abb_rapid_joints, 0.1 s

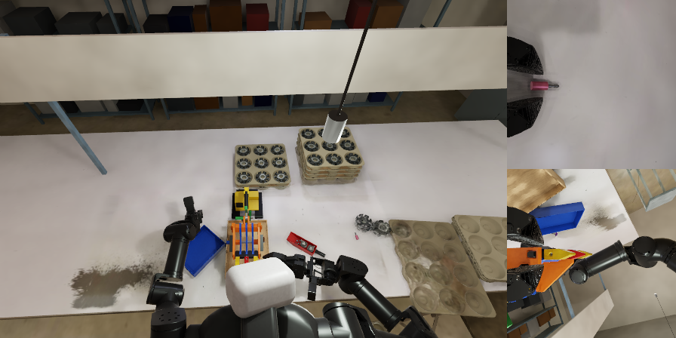R joints 11 -58 15 -117 24 -43 11, 307 -50 226, 26 96 -10, 38 -1 92, 26. L joints -36 20 -15 -66 44 46 28, 673 320 12, 69 16 -71, 23 -97 0, 30. Camera -57 16 1258, 64 -3 -77, -5 -100 0
T_ROB_R: MoveAbsJ [11.0,-58.3,14.9,-117.1,23.6,-42.9,11.2], vmax, fine, tool0;
T_ROB_R: g_MoveTo 25.9;
T_ROB_L: MoveAbsJ [-36.0,19.7,-14.6,-66.1,44.4,45.9,28.0], vmax, fine, tool0;
T_ROB_L: g_MoveTo 29.9;

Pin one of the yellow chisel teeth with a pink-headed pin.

T_ROB_R: g_MoveTo 26.0;
T_ROB_L: MoveAbsJ [-36.4,19.6,-14.8,-65.5,44.2,45.7,27.8], vmax, fine, tool0;
T_ROB_L: g_MoveTo 24.9;
